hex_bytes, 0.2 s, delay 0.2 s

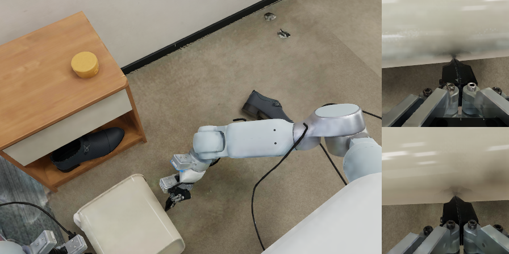R -81 1068 235, -46 74 -50, -51 24 83, 0. L -288 1056 86, 52 85 11, 56 -25 -79, 0. Camera 1202, 0 89 45, 100 0 0

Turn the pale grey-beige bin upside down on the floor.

8397E27B88AA8048ADFFF8388257BC71981177DFFF
